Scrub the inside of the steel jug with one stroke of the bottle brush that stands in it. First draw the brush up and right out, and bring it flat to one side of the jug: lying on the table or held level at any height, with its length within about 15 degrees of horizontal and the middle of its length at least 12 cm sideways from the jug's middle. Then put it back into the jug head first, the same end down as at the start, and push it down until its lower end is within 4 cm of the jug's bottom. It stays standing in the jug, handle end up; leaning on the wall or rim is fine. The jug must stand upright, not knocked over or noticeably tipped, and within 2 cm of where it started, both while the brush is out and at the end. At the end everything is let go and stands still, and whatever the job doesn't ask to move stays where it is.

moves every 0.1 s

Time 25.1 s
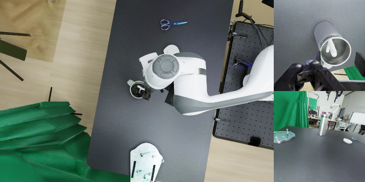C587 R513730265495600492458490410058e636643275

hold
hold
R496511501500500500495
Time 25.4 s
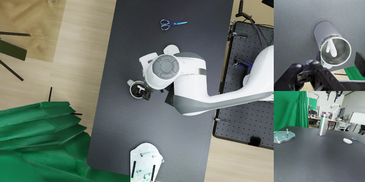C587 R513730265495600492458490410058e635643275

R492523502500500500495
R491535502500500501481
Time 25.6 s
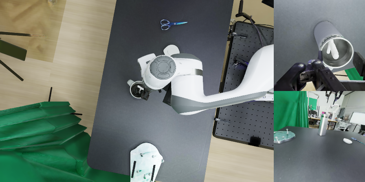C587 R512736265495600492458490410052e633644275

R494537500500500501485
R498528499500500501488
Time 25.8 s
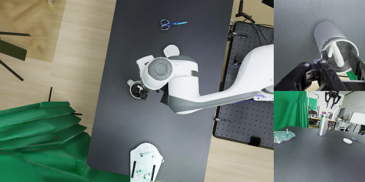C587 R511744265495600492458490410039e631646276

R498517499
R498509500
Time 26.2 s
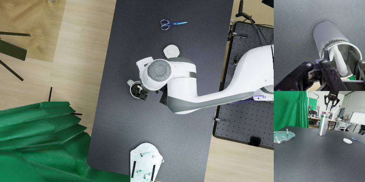C587 R511747265495599492458490410035e630646276

R499501500500500500465
R499500500500500500475
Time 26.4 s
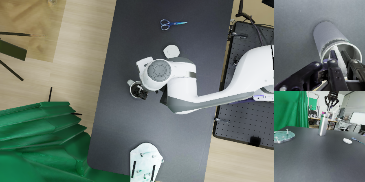C587 R511747265495599491458490410013e630646276

R499500500500500500486
R500500500500500500488
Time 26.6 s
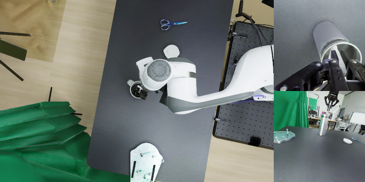C587 R510747265495599492458490410012e630646276

R500500500500500500488
R500500500500500500488
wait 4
R499490500501500500490
R498480500502500499490
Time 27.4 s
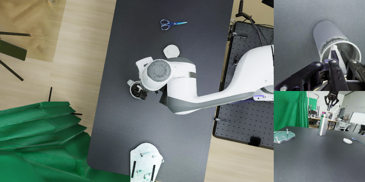C587 R510745265495600492458491410012e630646275

R496463498504500497490
R494454497506500495490
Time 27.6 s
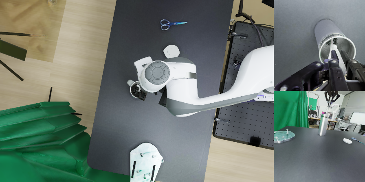C587 R509737264497600496458495409012e630646275

R494448497506500496490
R496447499504500497490
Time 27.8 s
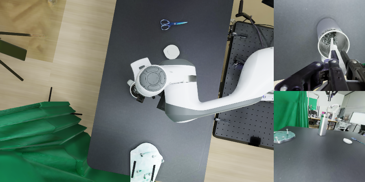C587 R508726264499600500458499409012e628647274

R499446501
R500445501
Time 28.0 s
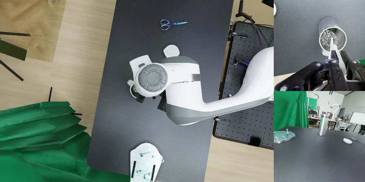C587 R508714264500600500458500409012e628647274

R499446500
R499447500
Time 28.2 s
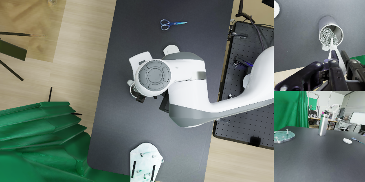C587 R508702264500600500458500409012e627648273

R499449500
R500453500
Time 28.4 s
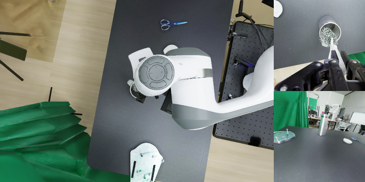C587 R508691264500600500458500409012e624650273

R499468502503500500490
R499480503507500500490
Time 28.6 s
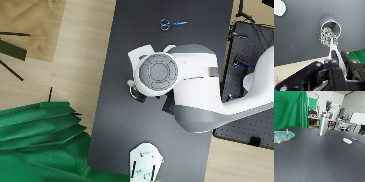C587 R508686264500600502458501409012e621652273

R498487504513500500490
R499485506517500501490
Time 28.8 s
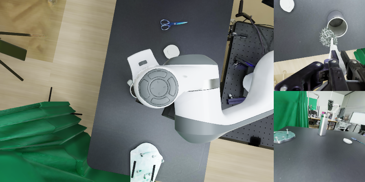C587 R508683265500599511458510410012e619654270

R499487509518500501490
R500490510518500501490
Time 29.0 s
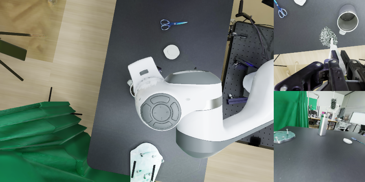C587 R507680267498596527458524413012e617656266

R499492511518500501490
R499493510518500501490
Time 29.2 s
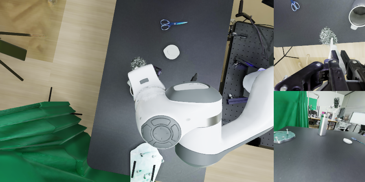C587 R507678269498592540458536417012e617656263

R500494511518500501490
R500495512518500501490
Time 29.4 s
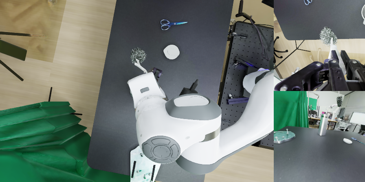C587 R507677271497585552457546422012e618656261

R500496512518500501490
R500495511518500501490
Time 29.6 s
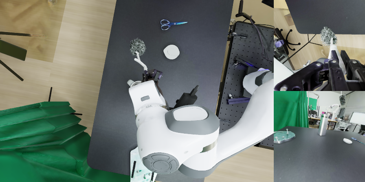C587 R507676274497577563457556429012e619655259

R499496512518500501490
R499497512518500501490
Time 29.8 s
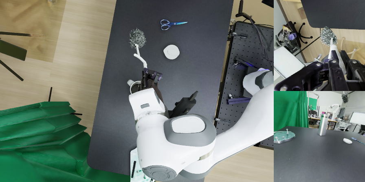C587 R507675276496568573456565437012e620655258

R500497512518500501490
R500496512518500501490
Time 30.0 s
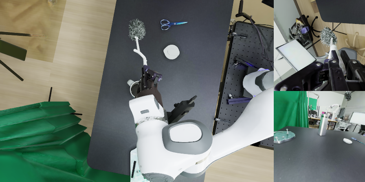C587 R507674278496558582456572447012e621654256

R500497512518499501490
R500498512518499501490
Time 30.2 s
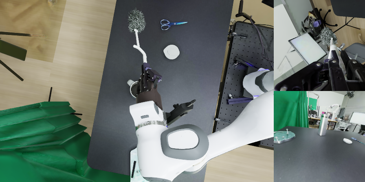C587 R506674281495546589455578457012e622654256

R501498512516500501490
R500498509514500501490
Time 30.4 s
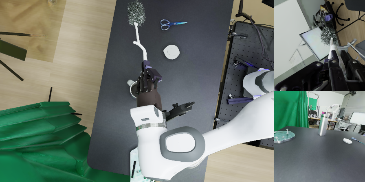C587 R506673283495536593455582466012e623653255

R500498508511500501490
R500499507511500500490
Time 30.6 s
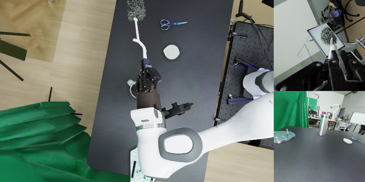C587 R506673284495528596454585473012e623653255

R500498508511500500490
R500499508512500501490
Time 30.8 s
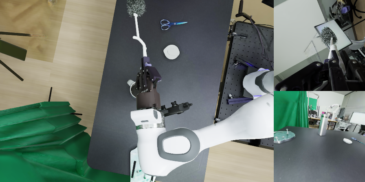C587 R506673286495520598454586480012e623653254

R501500505507500500490
hold
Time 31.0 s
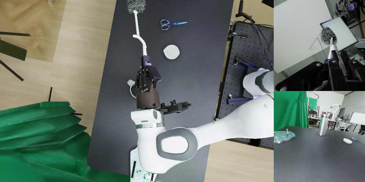C587 R506673287495515599454587484012e623654254

R501498500
hold
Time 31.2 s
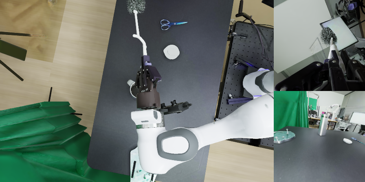C587 R506672287494516599454587484012e623653254

hold
hold
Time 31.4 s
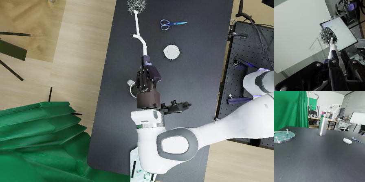C587 R506673287495516599454587484012e623653254

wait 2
R500500497495500500490
R500501493490500500490
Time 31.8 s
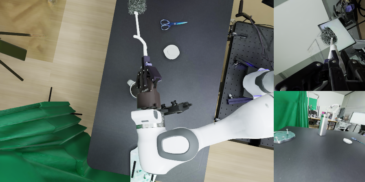C587 R507673286495520598454586480012e623653254

R500500489485499499490
R500502488483499499490
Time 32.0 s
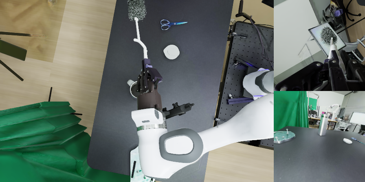C587 R507673284495528596455585472012e623653255

R499502488482500499490
R499502489482500499490
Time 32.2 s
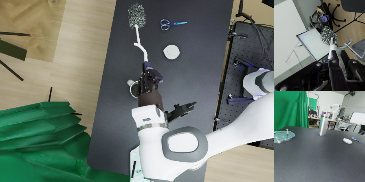C587 R507673281494544590455579458012e623653256

R499503489483500499490
R500504489483500499490
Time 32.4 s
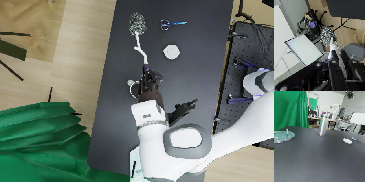C587 R507674279495553585456575451012e623653256

R499504488482500499490
R499504489482501498490
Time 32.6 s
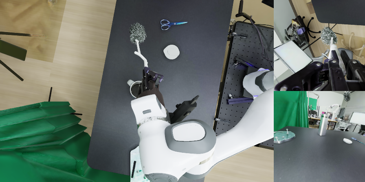C587 R507675276495566575456566439012e621654257

R499504490482501498490
R499505489483500499490
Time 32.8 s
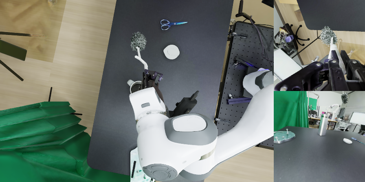C587 R507676273497575566457558431012e619655258

R499504489482500499490
R500504490482500499490
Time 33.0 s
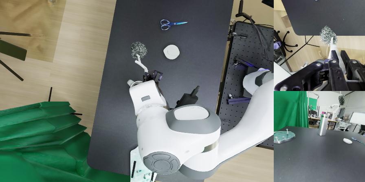C587 R508676271497583555457549424012e618656260

R499505491482500499490
R499506491483500499490
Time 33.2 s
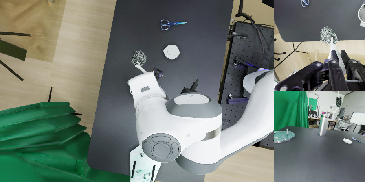C587 R508677269498590544457539418012e617656262

R500506491482500499490
R500507491482500499490
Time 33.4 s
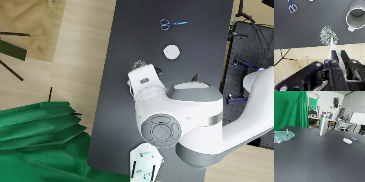C587 R508679267499595532458528414012e616657264

R499508493482500499490
R499508493484500500490
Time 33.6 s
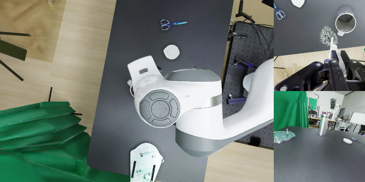C587 R508680266499598519458517411012e616656267

R499506496490500500490
R500505498493500500490
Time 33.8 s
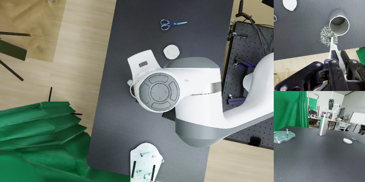C587 R508681265499599513458511410012e617655270

R500506496493500500490
R500508499492500500490
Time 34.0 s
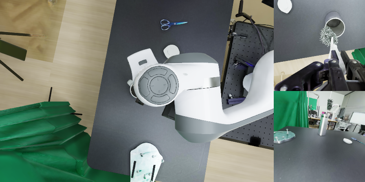C587 R508683264500600507458506410012e618654271

R500508500493500499490
R500506497494500499490
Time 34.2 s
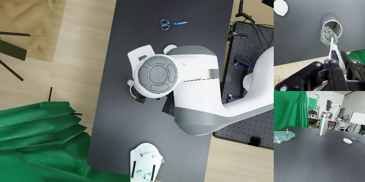C587 R508684264501600502458502409012e619653272

R499504498496500500490
hold
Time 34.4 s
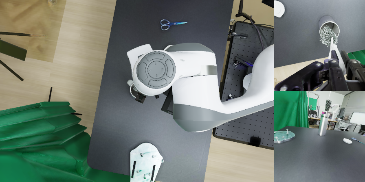C587 R508685264501600500458500409012e619653273

hold
hold
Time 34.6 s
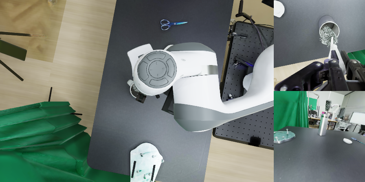C587 R508685264500600500458500409012e620653273

hold
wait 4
R499509499
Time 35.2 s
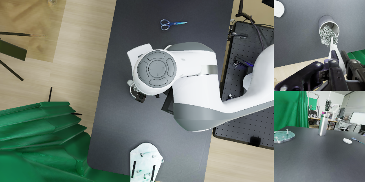C587 R508685264500600500458500409012e620653273

R499518498501500500490
R499529498
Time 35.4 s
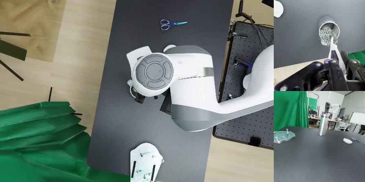C587 R507690263501600500458501409012e621652273

R500533500
R501520501
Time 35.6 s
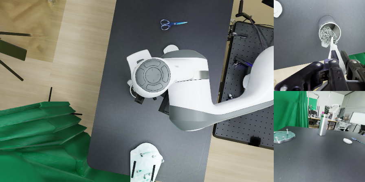C587 R507695263501600501458501409012e623650273

R501520501
R502525500
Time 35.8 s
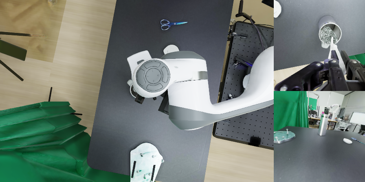C587 R507700263501600501458501409012e625649273

R501535500
R500535500
